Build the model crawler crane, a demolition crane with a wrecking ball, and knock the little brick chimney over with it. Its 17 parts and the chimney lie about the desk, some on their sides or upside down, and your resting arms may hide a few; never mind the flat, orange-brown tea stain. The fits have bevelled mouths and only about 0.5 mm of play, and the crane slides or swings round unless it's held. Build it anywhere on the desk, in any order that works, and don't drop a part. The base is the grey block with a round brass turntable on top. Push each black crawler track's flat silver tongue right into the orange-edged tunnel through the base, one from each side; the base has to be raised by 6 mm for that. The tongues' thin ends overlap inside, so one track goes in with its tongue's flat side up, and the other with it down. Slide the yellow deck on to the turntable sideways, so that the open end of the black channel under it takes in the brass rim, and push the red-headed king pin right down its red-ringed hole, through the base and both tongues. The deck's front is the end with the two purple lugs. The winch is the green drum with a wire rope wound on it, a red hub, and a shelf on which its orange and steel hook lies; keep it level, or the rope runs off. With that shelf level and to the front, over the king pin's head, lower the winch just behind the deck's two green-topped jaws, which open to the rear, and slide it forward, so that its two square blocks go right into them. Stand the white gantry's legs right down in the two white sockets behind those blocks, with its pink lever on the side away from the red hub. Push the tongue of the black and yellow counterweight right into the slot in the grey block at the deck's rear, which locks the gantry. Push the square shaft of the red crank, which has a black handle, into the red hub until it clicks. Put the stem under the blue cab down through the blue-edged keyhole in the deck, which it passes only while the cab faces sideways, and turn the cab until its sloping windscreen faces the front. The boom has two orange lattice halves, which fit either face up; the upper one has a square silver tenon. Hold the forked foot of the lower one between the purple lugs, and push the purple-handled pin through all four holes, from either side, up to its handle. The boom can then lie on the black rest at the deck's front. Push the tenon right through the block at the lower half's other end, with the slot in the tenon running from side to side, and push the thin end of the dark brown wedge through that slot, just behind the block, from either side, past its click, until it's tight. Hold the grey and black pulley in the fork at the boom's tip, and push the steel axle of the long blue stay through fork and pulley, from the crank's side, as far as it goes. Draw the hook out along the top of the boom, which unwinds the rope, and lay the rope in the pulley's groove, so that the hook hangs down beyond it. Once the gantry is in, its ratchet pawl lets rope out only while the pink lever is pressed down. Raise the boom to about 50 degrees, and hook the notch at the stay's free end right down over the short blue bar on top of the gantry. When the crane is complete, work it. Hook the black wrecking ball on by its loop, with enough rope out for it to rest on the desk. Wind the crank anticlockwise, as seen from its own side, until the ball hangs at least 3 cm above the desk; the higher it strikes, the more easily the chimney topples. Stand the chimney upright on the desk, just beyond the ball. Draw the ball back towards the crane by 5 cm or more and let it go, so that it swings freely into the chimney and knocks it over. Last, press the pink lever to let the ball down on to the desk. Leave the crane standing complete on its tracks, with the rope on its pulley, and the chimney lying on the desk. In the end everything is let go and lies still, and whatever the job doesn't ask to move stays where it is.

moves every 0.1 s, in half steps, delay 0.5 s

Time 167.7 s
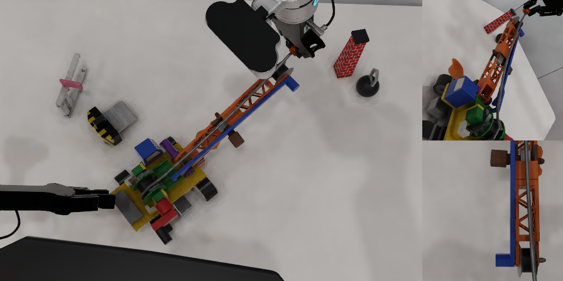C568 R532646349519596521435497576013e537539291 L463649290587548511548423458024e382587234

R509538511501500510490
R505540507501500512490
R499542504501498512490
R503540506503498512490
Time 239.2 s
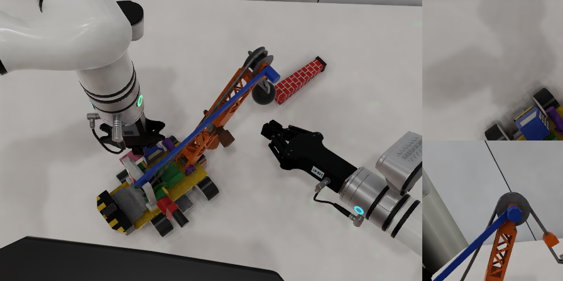C568 R519654320428522566567546558007e588600226 L471658312500600500600500505000e426568284

hold
hold
hold
hold
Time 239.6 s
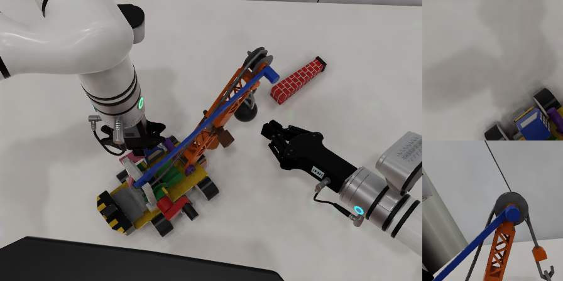C568 R519654320428522566567546558007e588600226 L471660312500600500600500505000e426569284

hold
hold
hold
hold
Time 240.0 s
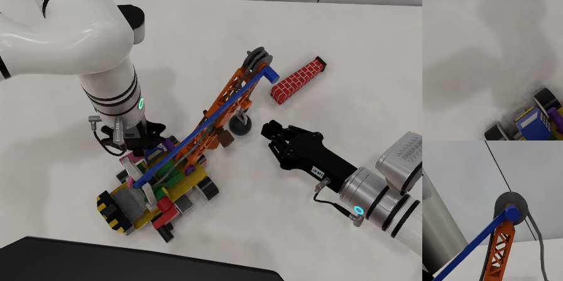C568 R519654320428522566567546558007e588600226 L471660312500600500600500505000e426569284

R529492474500500500538 L500480500
R558484448500500500538 L500460500
R548492464500500498526 L476432501502500500540
R519500490500500498507 L452418500502500500540
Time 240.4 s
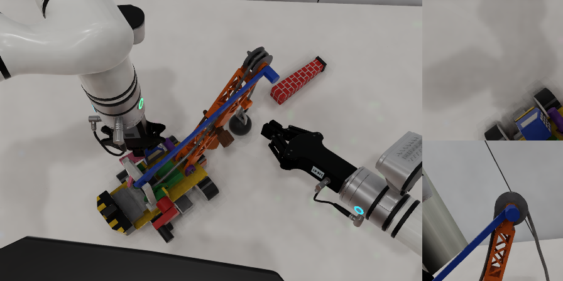C568 R519654320428522566567546558007e589599225 L471660312500600499600500505000e426569284

L412446503502500502536
L387478502500498502516e406462477
L421494500500496502505e437472484
L475492507
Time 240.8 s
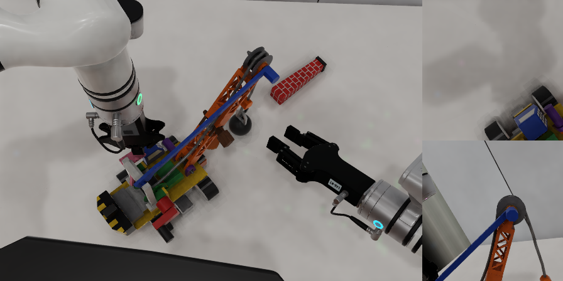C568 R526652313428522566567546558044e591597221 L470653311500600499600500504009e422566284

L504496501
hold
hold
hold
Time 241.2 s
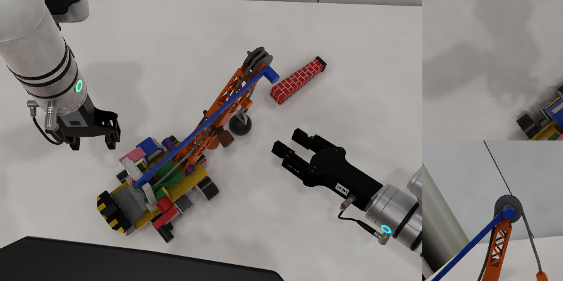C568 R526652313428522566567546558044e592596220 L453646311499600499600501505044e411560283

hold
hold
hold
hold
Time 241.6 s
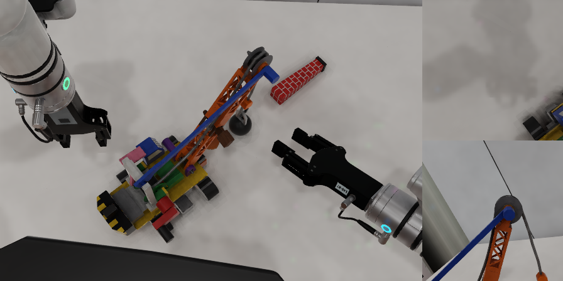C568 R526652313428522566567546558044e592596220 L453646311499600500600501505044e409559282

hold
hold
hold
hold
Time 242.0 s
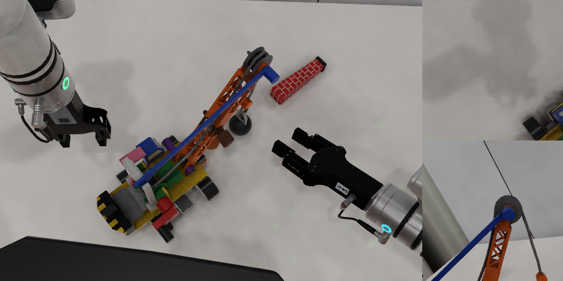C568 R526652314428522566567546558044e592596220 L453646311499600500600501505044e409559282

hold
hold
hold
hold
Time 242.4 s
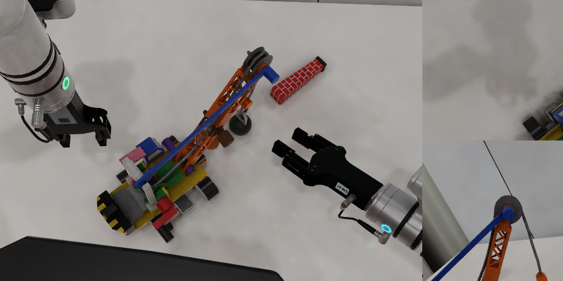C568 R526652314428522566567546558044e592596220 L453646311500600500600500505044e409559282

done
